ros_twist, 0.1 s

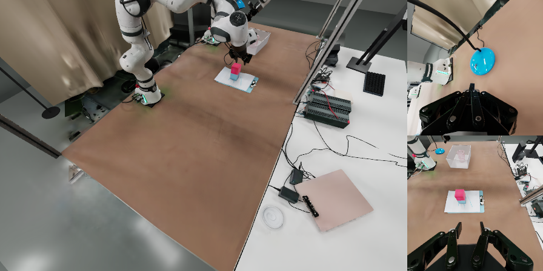R 559 -201 309, -2 53 -85, 100 3 -1, 52. L 160 874 104, -56 -43 -71, 17 78 -60, 0. Camera 857 -1151 898, -30 48 -82, 86 51 -1

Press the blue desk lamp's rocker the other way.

right_twist: {linear: {x: 0.000, y: 0.000, z: 0.000}, angular: {x: 0.00, y: 0.00, z: 0.00}}
right_gripper: {position: 0.053}
left_twist: {linear: {x: -0.036, y: 0.001, z: -0.015}, angular: {x: 0.00, y: 0.07, z: 0.07}}
left_gripper: {position: 0.000}
